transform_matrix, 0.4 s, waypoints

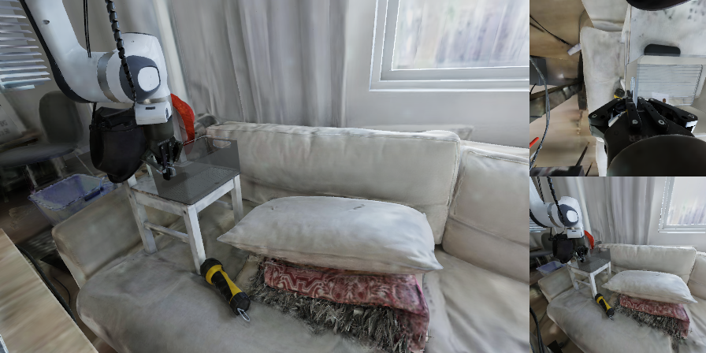R 493 158 348, -1 9 -100, 99 12 0, 5. Camera 137 -480 655, 69 57 -45, 60 -80 -8
matrix: -0.119 0.993 -0.011 0.493 0.989 0.120 0.089 0.158 0.089 0.000 -0.996 0.348; gripper: 0.005

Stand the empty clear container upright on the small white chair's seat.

matrix: -0.121 0.993 -0.012 0.492 0.989 0.121 0.090 0.156 0.090 -0.001 -0.996 0.351; gripper: 0.039
